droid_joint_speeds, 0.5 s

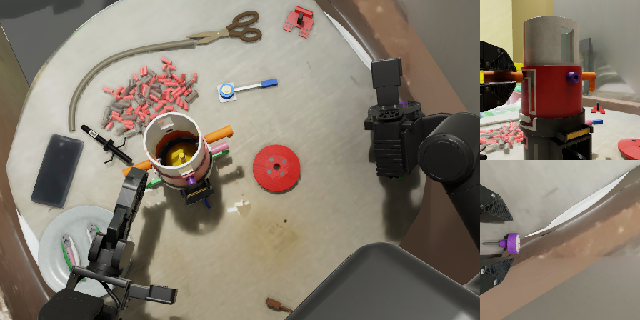R joints 27 -8 -19 -130 -60 66 -71, 242 -422 50, 23 -53 -82, -57 -75 33, 49. L joints -79 44 -143 -103 -15 19 58, 415 60 155, 59 -81 -2, 0 2 -100, 16. Camera 182 20 1005, 17 -13 -98, -61 -79 0

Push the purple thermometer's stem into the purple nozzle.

[0.03, -0.17, 0.08, 0.14, -0.05, -0.21, 0.04, 0.58, 0.00, 0.00, 0.00, 0.00, 0.00, 0.00, 0.00, 1.00]
